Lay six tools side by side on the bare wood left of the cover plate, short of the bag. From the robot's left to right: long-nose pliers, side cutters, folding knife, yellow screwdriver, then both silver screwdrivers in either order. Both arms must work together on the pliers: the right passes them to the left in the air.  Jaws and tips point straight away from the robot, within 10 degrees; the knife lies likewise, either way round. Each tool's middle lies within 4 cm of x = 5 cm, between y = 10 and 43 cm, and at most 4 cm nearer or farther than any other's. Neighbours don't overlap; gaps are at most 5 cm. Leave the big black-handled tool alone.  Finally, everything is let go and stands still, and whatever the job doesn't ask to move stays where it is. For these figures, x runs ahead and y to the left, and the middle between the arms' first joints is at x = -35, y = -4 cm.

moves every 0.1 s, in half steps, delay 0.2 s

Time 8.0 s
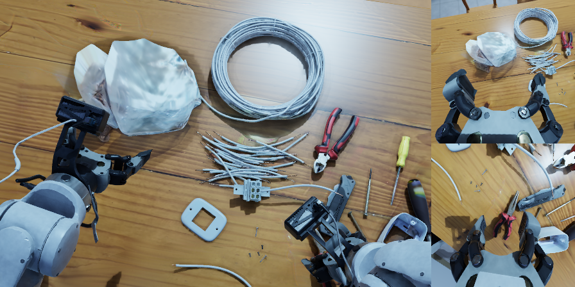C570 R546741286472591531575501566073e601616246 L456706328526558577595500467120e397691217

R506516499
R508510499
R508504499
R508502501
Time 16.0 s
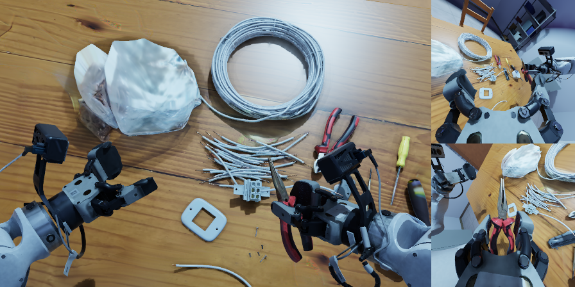C570 R525702300424547545565556551049e616619230 L471690312578512562553435446120e405693197

R453454524502498524490 L510488486498506478500
R449452523502498524490 L514488484500508476500
R451452522502496524490 L514490484498508478500
R451452524504496524490 L514490484498508478500
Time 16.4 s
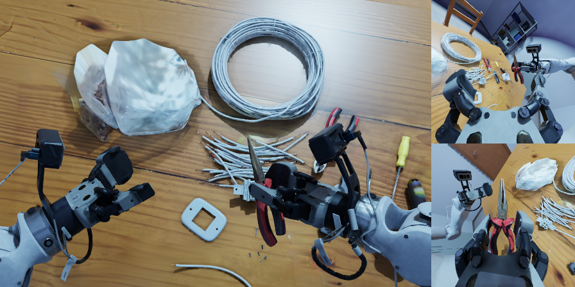C570 R513690305415530543551568553049e613622236 L474686308583497556536426443120e407694196

R452452526504498524490 L514488484498508478500
R451452522502496524490 L514490486498506478500
R451452522502496526490 L515488483498508478500
R451452524502498526490 L514488484498508476500
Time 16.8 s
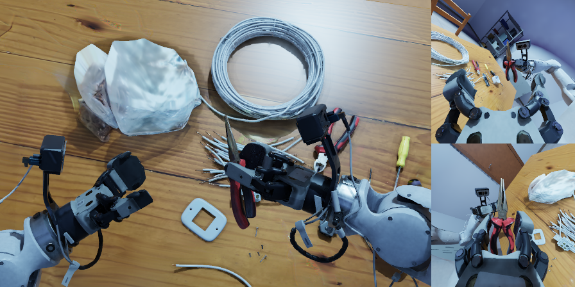C570 R503680310410513541537574556049e609625242 L476683305584483552520421442120e409695195

R455458522502498522490 L514488486498506478500
R472472513500498514490 L511494492500504488500
R478478512502498512490 L509494492500504490500
R478476512502498512490 L507492493500504488500
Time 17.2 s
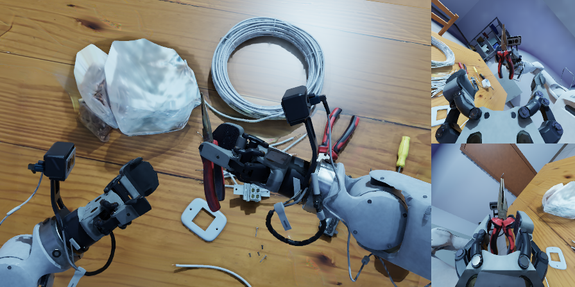C570 R494672314408498539523579557049e603629247 L479680302583471548506419442120e411695194

R478476512500498512490 L507496493498504490500
R483480509502500510490 L505496493499504492500
R485484509501500508490 L505496495501504492500
R487486504501498506490 L505498495501502494500
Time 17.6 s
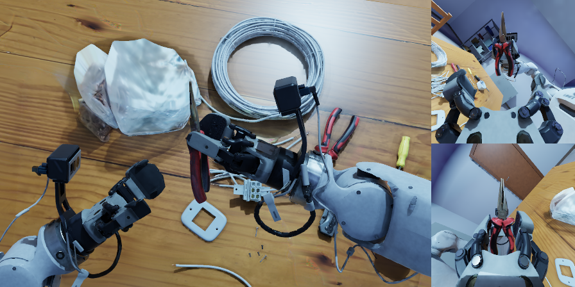C570 R490667317408490538516580558049e600631250 L480679301582465546498419442120e412696195

R491488506501498506490e498516502 L506498497499502496500
R491488506e500520500 L504498497499502496500
R493488505501500506490 L503498495499502496500
R493486507501500506490 L505498495499502494500
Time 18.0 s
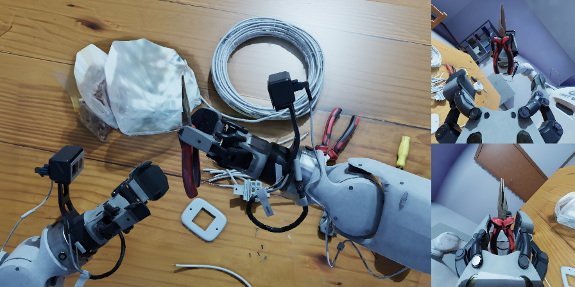C570 R487665317408486537512580558049e599633251 L481678300581462545494419442120e413696195

R494494503 L504498497
R498496500
hold
hold
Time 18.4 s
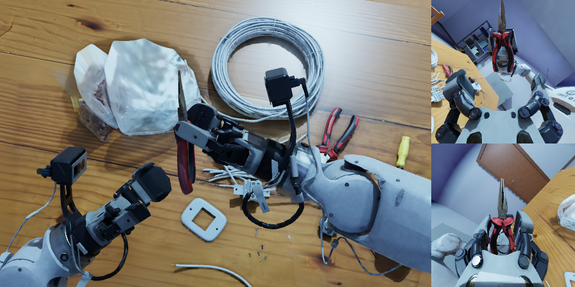C570 R486664318409484537510581558049e598635252 L481677300580460544491419442120e413696195

hold
L517494507500500500464
L531488515500500500464
L522486511502500500476
L518486509502500500493
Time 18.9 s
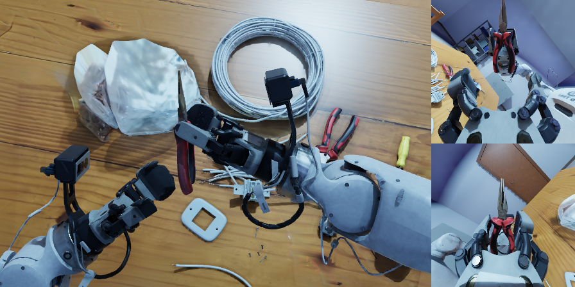C570 R486664318409484537509581558049e598635252 L483677301580460544492419442100e414697196

L520488511
L520488511
L515490508
L513492508
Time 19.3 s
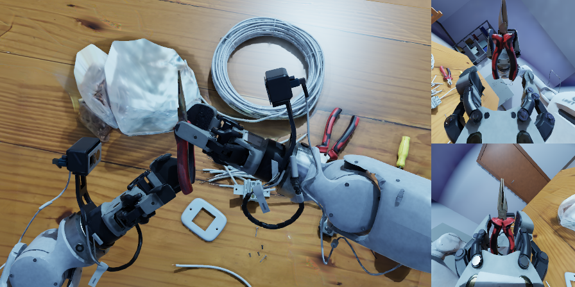C570 R486663318409484537509580559049e598635252 L487675303580460544491419442085e417698198

L513492506
L511492506
L511492506
L509494507
